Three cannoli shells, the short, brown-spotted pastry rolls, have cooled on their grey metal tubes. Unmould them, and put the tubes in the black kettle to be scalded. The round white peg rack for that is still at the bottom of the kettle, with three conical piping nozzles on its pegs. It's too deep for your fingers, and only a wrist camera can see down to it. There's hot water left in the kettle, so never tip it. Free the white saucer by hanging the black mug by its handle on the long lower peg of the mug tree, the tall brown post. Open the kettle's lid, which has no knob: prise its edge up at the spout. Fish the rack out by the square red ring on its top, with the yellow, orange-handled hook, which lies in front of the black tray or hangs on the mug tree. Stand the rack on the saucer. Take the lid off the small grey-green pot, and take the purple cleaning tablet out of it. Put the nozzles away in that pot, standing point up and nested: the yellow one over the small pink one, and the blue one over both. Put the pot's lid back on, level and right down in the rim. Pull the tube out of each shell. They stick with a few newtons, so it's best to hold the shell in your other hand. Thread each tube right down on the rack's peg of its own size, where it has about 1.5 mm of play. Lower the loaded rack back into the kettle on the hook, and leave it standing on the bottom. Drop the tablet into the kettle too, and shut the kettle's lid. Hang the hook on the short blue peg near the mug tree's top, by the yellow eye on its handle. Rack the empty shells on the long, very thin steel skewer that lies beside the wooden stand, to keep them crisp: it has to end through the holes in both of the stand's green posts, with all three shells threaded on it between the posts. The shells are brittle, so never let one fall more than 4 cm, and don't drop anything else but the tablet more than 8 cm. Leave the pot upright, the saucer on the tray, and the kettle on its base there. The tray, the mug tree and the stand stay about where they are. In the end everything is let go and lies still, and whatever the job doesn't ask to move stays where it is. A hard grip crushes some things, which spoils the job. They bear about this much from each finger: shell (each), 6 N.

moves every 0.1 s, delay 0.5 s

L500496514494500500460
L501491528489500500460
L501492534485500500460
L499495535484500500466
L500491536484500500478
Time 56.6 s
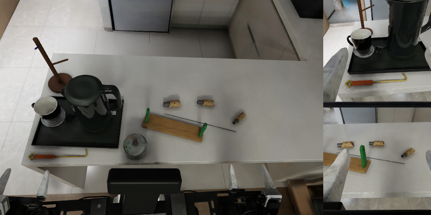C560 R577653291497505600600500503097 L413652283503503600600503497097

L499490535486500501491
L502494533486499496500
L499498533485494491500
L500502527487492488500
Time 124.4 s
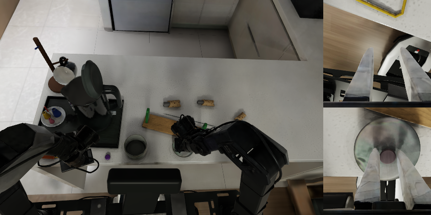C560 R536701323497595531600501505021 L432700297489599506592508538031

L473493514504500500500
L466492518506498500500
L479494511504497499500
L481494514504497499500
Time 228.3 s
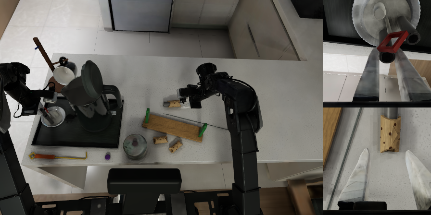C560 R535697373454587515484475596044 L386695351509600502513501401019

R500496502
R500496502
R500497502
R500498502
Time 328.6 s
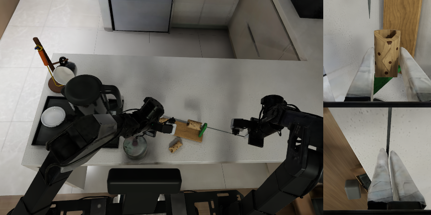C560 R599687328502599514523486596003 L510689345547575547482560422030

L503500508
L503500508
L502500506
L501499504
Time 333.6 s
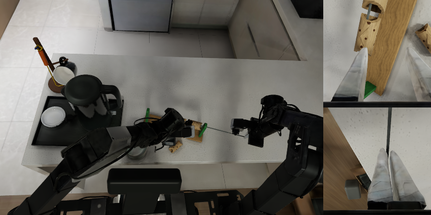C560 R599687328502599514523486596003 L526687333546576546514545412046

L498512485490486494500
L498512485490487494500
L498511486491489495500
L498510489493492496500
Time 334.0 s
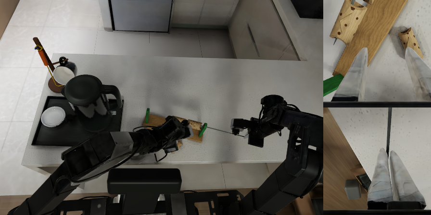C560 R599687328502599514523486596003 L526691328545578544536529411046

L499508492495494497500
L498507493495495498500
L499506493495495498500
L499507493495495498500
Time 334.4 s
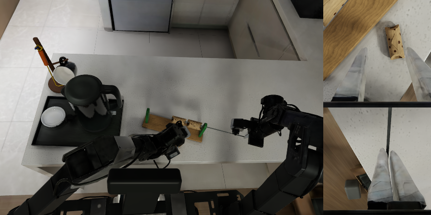C560 R599687328502599514523486596003 L525696322544580542555513417046

L499507493496496498500
L499506494497497499500
L499504496
L500502498
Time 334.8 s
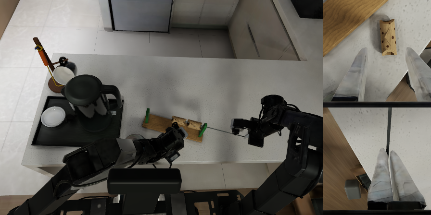C560 R599687328502599514523486596003 L525697320544580540562505422046

L499502499
L499502499
L500502499
hold
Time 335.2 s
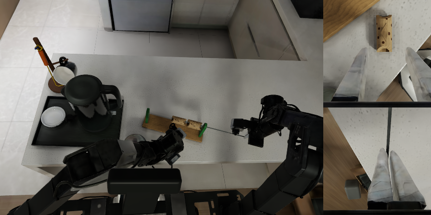C560 R599687328502599514523486596003 L525699318544581539566501425046

hold
hold
hold
hold
L504508506500500500495
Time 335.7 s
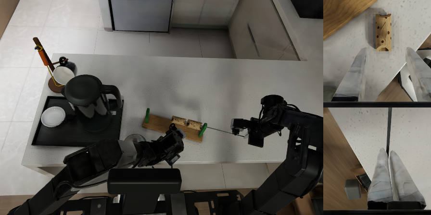C560 R599687328502599514523486596003 L525699318544581539566501425046

L508515511500499499495
L509518513500499500495
L507515513
L505507510
L504505508
L504505506
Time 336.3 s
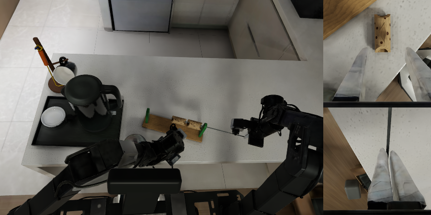C560 R599687328503599514523486596003 L526702318544581539566500425043

L503507506
L503507506
L503506506
L503505506
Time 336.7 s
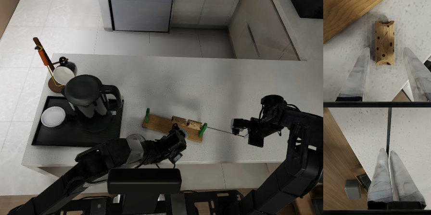C560 R599687328503599514523486596003 L529706321544581539566500425041

L503504505
L501502504
L500500504
L500499503
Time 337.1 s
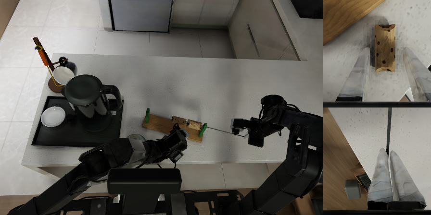C560 R599687328503599514523486596003 L530709323544581539566500425041

L500499503
L500499503
L500499503
L500499502
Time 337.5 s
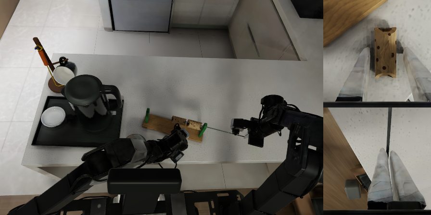C560 R599687328503599514523486596003 L530710323544581539566500425041

hold
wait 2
L500499501500500500495
L500500501500500500495
L500500500500500500495
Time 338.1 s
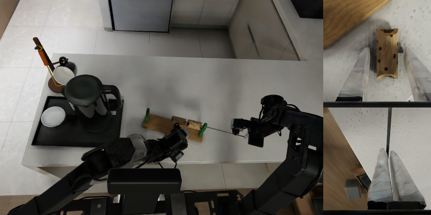C560 R599687328503599514523486596003 L530710324544581539566500425041

L500500499500500500495
L500500499500500500495
L500501499500500500495
L500500500500500500495
L500500500500500500495
L500500500500500500495
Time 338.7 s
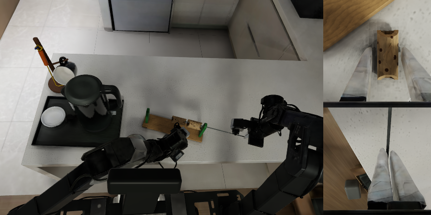C560 R599687328503599514523486596003 L530710324544581539566500425033

hold
hold
hold
hold
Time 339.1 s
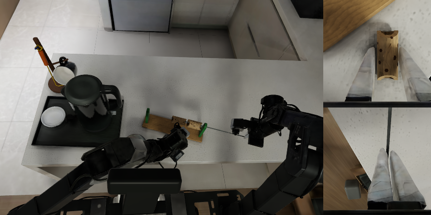C560 R599687328503599514523486596003 L531710324544581539566500425027

L500485499
L501469498
L499464502502502500500
L499463508505505498500
L493475510508509500500
L488484513509512501500
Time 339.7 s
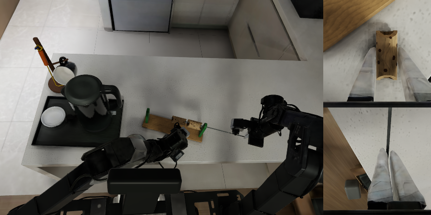C560 R599687328503599514523486596003 L530710324543581539566500425026

L485490514510513502500
L485493514511514502500
L485493513511514502500
L485492514511514502500
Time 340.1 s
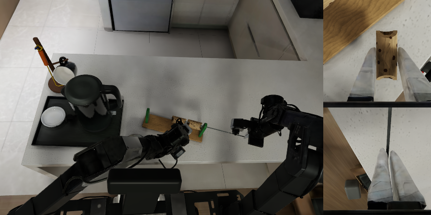C560 R599687328503599514523486596003 L530697325546579540560506420026

L485492514511514502500
L485492515511514502500
L485493514511514502500
L485493514511514502500
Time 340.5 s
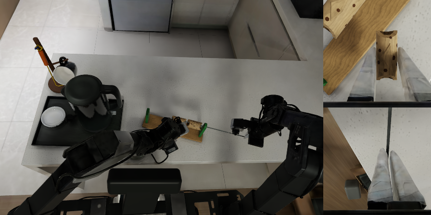C560 R599687328503599514523486596003 L525695330552575541541521411026

L485493514511514502500
L485492514511513502500
L484492515511513502500
L485492514511514502500
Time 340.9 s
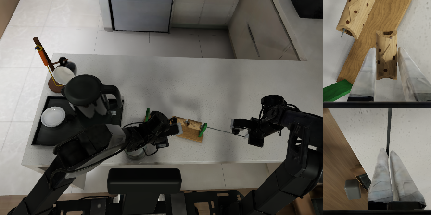C560 R599687328503599514523486596003 L520692335558570541520536409026

L487494517510513502500
L490495518508512502500
L493497515506508501500
L498498514503503500500
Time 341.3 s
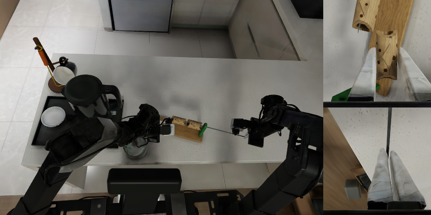C560 R599687328503599514523486596003 L514690339564567538498551414026

L502500510
L504499509
L504499509
L503499509
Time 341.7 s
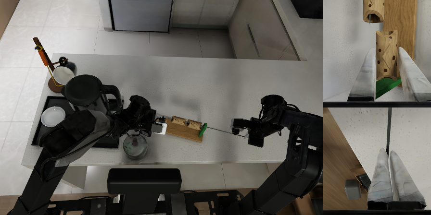C560 R599687328503599514523486596003 L510688345568564535483561422026

L503499509
L503499508501501500500
L502499506
L500499503
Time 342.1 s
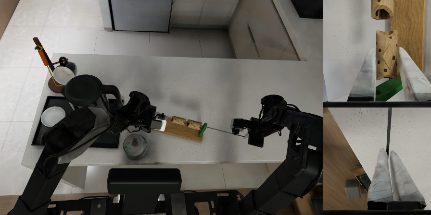C560 R599687328503599514523486596003 L511688348569564535482561423026

hold
hold
hold
L505499498500498500500
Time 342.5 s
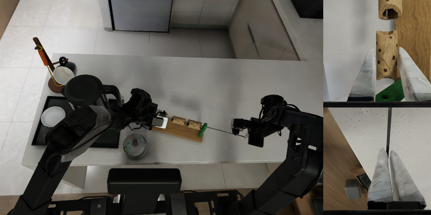C560 R599687328503599514523486596003 L512688350569564534481561423026

L512499495501497501500
L515499495
L516500493
L508501497
L503501499
R490500502
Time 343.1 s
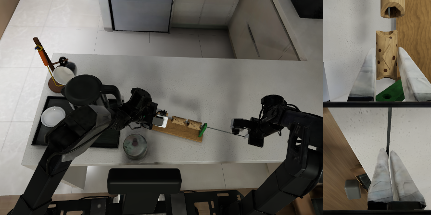C560 R599687328503599514523486596003 L513688351567564537483562423026

R481500505
R474500507
R474500509
R484500506
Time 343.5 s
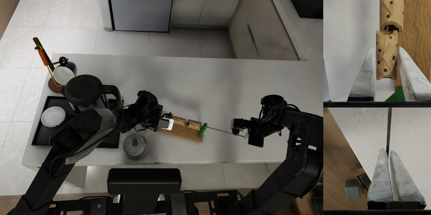C560 R599687328503599514523486596003 L517688349567564536482562424026

R485500504
R485500504
R483501505
R490500503
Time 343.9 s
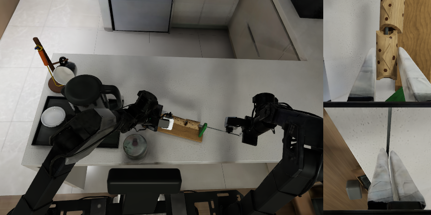C560 R591687330503599513524486596003 L517688349567564537482562424026

R492500503
R492500503
R490500503
R491500503
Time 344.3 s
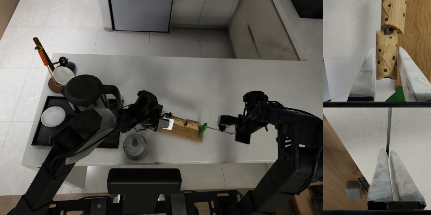C560 R586687331503599514524486596003 L517688349567564537483562424026

R491500503
R491501503
R493500502
R496500501
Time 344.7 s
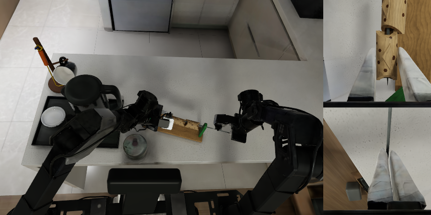C560 R583687332503599514524486596003 L517688349567564537483562424026

hold
hold
hold
L500499499500500500530
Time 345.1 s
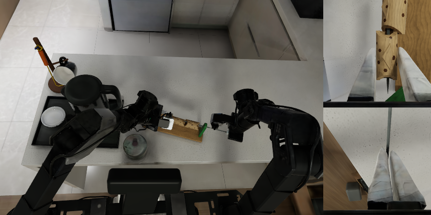C560 R580687333503599514523486596003 L517688349567564537483562424026

L499499499500500500530
L499498499500500500519
L499498500
L499498500
L499498499
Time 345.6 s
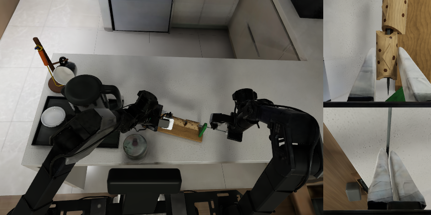C560 R580687333503599514523486596003 L517688349567564537483562424036

L493493497
L487487495
L485481495494500501500
L485477497487500502500
